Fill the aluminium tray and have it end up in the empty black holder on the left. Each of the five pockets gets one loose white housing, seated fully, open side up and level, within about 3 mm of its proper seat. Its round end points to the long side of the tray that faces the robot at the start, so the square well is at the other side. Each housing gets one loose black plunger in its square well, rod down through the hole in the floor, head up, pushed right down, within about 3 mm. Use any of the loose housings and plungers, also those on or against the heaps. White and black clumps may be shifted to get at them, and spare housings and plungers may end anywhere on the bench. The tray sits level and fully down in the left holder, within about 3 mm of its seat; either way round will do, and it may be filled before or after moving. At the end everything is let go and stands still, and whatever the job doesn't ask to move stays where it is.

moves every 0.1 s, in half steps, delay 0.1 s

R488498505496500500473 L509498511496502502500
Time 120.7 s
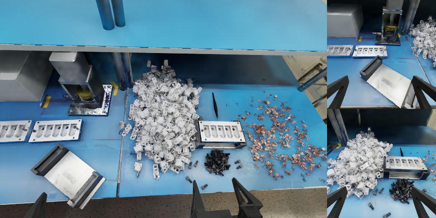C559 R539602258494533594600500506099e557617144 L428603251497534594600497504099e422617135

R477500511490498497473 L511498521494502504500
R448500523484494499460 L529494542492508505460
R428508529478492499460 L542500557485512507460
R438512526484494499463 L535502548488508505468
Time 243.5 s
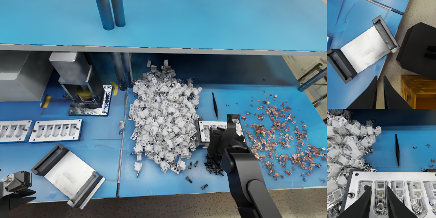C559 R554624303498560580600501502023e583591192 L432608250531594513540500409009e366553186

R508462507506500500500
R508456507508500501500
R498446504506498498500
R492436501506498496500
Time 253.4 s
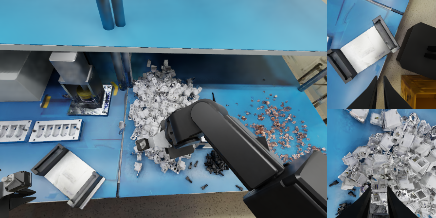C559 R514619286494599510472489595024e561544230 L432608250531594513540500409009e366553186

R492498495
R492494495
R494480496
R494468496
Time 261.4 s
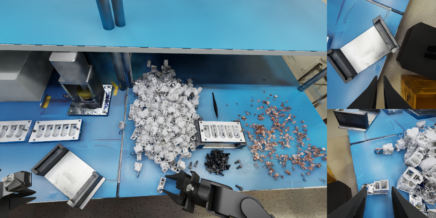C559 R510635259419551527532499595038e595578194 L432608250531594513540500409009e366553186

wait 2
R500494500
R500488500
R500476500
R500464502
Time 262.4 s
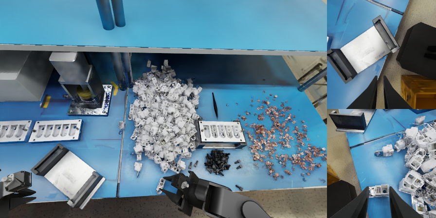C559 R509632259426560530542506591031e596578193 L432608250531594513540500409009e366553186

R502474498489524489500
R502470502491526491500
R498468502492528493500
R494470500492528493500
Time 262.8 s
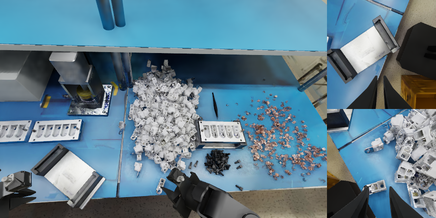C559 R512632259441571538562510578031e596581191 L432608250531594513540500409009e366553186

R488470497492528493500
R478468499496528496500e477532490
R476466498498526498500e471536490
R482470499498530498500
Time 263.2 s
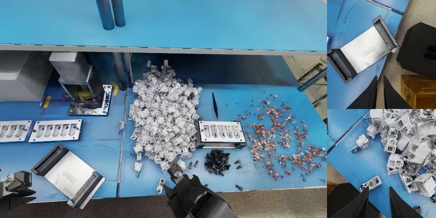C559 R512631258456579544579510560031e593585189 L432608250531594513540500409009e366553186

R488470505500532496500
R484468503502530498500
R486470503504530498500
R486476499504530498500
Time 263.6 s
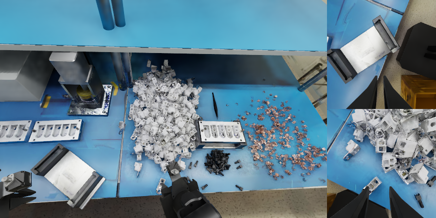C559 R512629259472582551591506540031e587590189 L432608250531594513540500409009e366553186

R486480499504530498500
R482482495504530498500
R484484495506530498500
R482484497508530499500
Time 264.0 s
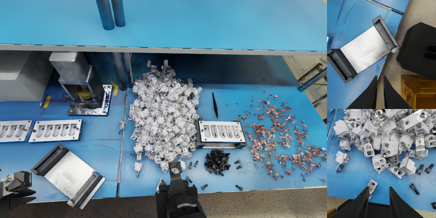C559 R513627260490581558599502515031e578595191 L432608250531594513540500409009e366553186

R488488497508530497500
R488492499508530499500
R496494506512532497500
R497494508512532497500
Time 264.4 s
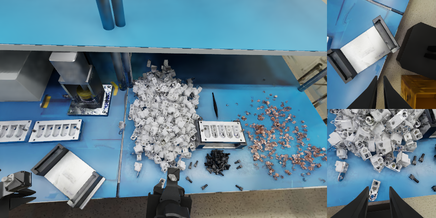C559 R511624258507576564599501488031e568599193 L432608250531594513540500409009e366553186

R494496506510528497500
R495496510512526497500
R495500512510516497500e455528477
R495508510504506496500e464530466
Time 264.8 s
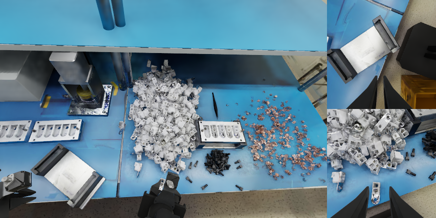C559 R509623259519570569596500473031e559602192 L432608250531594513540500409009e366553186

R506522500498510504500
R514512505500508500500
R509506511502506500500
R503508508e482516477
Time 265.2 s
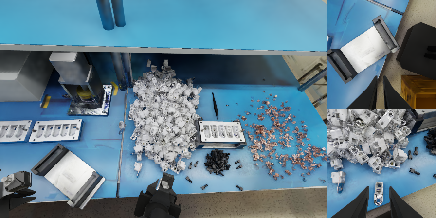C559 R509626259521570568595500470031e555606188 L432608250531594513540500409009e366553186

R504510504e482518475
R510508501498506502500
R514498507
R513492511
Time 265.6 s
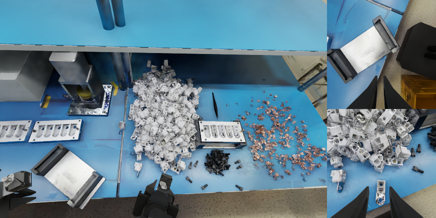C559 R508628258520572567595501470031e553608185 L432608250531594513540500409009e366553186

R511494509
R513492511
R510496507
R506496504
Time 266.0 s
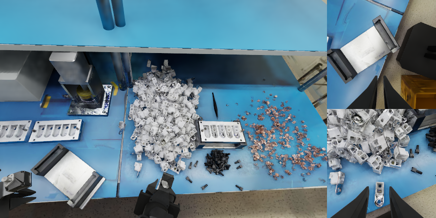C559 R509628259521571567595501469031e553608185 L432608250531594513540500409009e366553186

R504498502
R504498502
R502498502
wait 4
R502502502
R500506502500502500500
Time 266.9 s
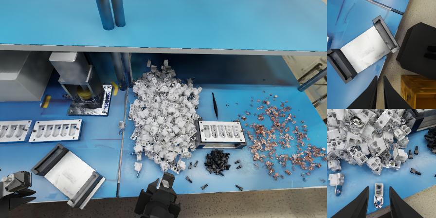C559 R509628259522571567595501469031e553608185 L432608250531594513540500409009e366553186

R500516502498504500500
R496524502498506500500
R490528497e471516478
R486530495e474516474
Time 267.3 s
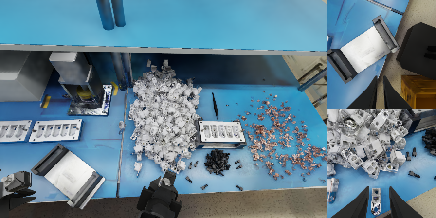C559 R510629262525569568594500466031e552608185 L432608250531594513540500409009e366553186

R491536485496502504500
R493536485494500502500
R493526487494500504500
R491518489
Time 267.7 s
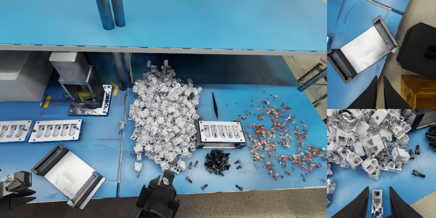C559 R511633262525569567594500465031e549610182 L432608250531594513540500409009e366553186

R489514489
R489514487
R489514487496498502477
R491514487496498502477
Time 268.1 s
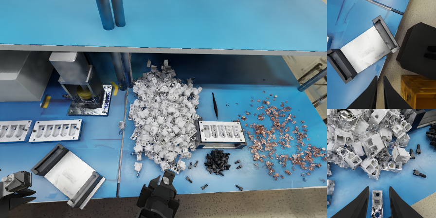C559 R511633262525569567594500465019e549610182 L432608250531594513540500409009e366553186

R491514487498500502490
R491512489496500502495
R491512489496498502495
R491512489496498502495
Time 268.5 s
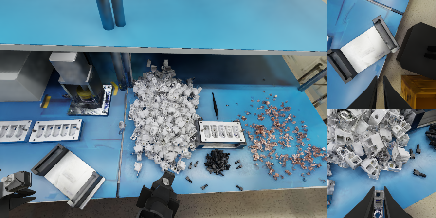C559 R511633262526569568593501464014e549610182 L432608250531594513540500409009e366553186

R491506489
R493500491
R494484494
R496468498
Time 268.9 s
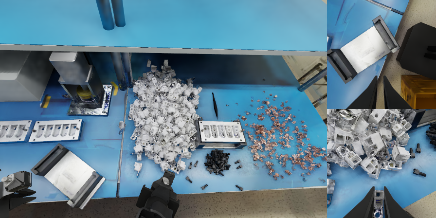C559 R510633261525571566593500464014e549610182 L432608250531594513540500409009e366553186

R507450513504496500490
R516432527508492501490
R543412553514488499490
R558408564516486497490e562470530
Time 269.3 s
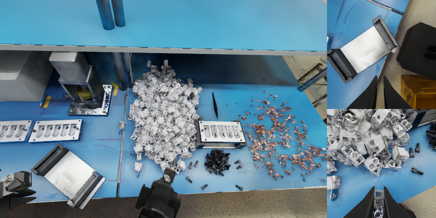C559 R511628262522574564595500467014e552608185 L432608250531594513540500409009e366553186

R562422562514488499490e561472522
R560434558512490503490
R559438554514490499490
R562440556514490499490
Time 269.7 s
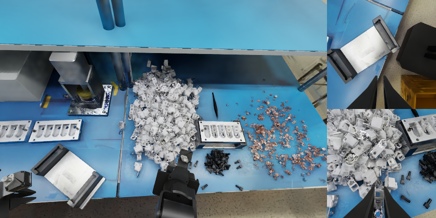C559 R521618273514570570598501479014e563603189 L432608250531594513540500409009e366553186

R560446558512490499490
R564446558514492497490
R566454561512492497490
R570464559510492497490
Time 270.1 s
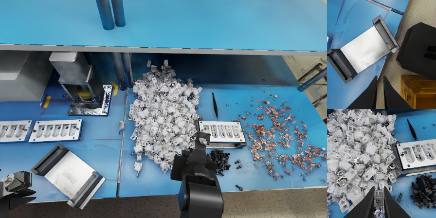C559 R528612283505567574599504490014e572598192 L432608250531594513540500409009e366553186

R576472559510496495490
R578480559510496495490
R574488559508494497490
R576490555506496494490
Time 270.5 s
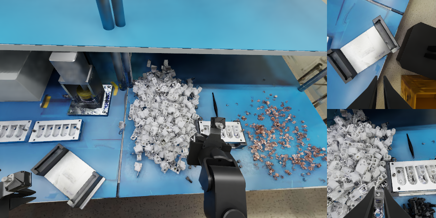C559 R537610293499562578600504498014e578594193 L432608250531594513540500409009e366553186

R560488538504500494490
R548492531506502496490
R538498531506498498490
R546502529
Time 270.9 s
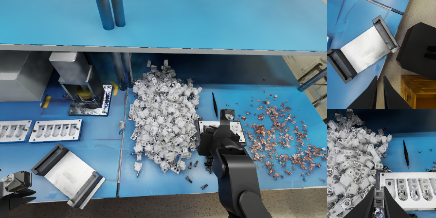C559 R543612299497561579600503502014e581591194 L432608250531594513540500409009e366553186

R548496527504502496490
R537490522506500496490
R531494516504502496490
R525496514
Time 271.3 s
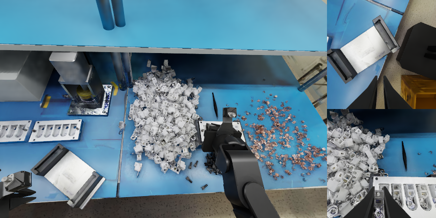C559 R547615302497560580600502503014e582590194 L432608250531594513540500409009e366553186

R521496513
R517496513
R511494511
R507492509
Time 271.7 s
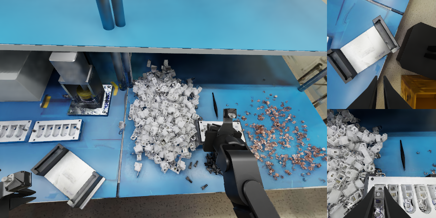C559 R549617303498560580600501502014e582590194 L432608250531594513540500409009e366553186

R507488509
R507486509
R508486507
R506486506
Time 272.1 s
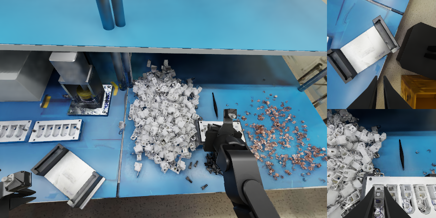C559 R549617303498560580600501502014e582590195 L432608250531594513540500409009e366553186

R506486506
R506486506
R504488506
R500494502
hold
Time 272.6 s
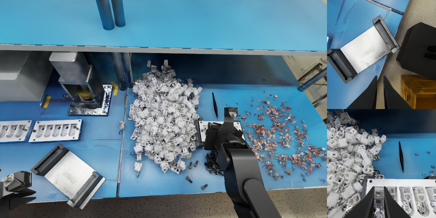C559 R549616304498559581600501502014e582590195 L432608250531594513540500409009e366553186

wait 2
R500504498
R500508498
R500512498502500498490
R498518498502500496490
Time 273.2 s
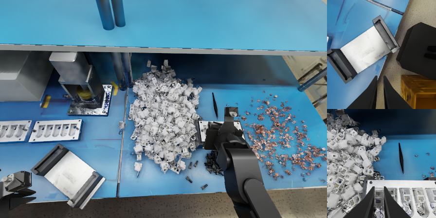C559 R549615304498558582600501502014e582590195 L432608250531594513540500409009e366553186

R498526494502502494490
R501530492500502494490
R495534490
R490528493
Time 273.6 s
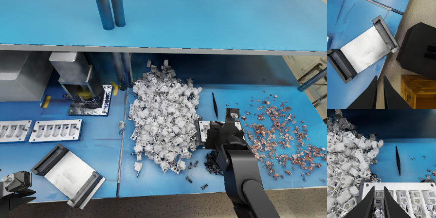C559 R551616305501554584600499500014e582590194 L432608250531594513540500409009e366553186

R488524493
R488522493
R486520493
R486520493
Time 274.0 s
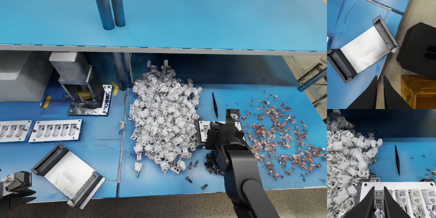C559 R551616305501555584600498500014e582590194 L432608250531594513540500409009e366553186

R490518493
R496512496
R498508498
R498508496
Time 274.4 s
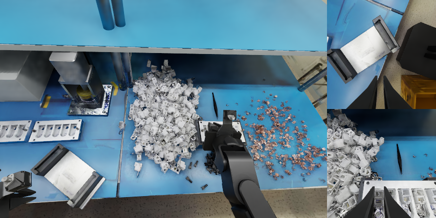C559 R550618304501555584600498500014e581591194 L432608250531594513540500409009e366553186

R498508498
R498506498
R498506498
R498506498
R498506498
R498506498
R500500498
R502496500
R502490500
R502484502500500498490
R498482506500500496490
R495478510498500496490
R495478512
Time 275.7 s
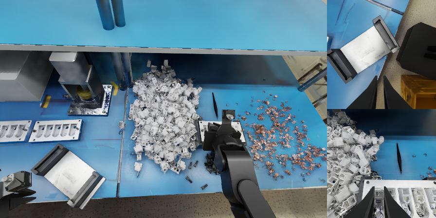C559 R550618304502557582600496500014e581590195 L432608250531594513540500409009e366553186

R495478514502500498490
R495484510
R495490508
R496490506
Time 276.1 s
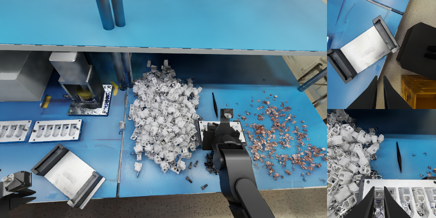C559 R550618304503558581600495500014e580590196 L432608250531594513540500409009e366553186

R496490506
R496490506
R496490506
R496490506
R496490506
R496490506
R496490504
R498492504
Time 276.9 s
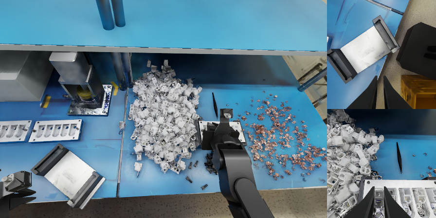C559 R549618305503558582600495500014e580590196 L432608250531594513540500409009e366553186

R500492504
R502492502
R504492502
R504492502
R504492502
R504492502
R504494502
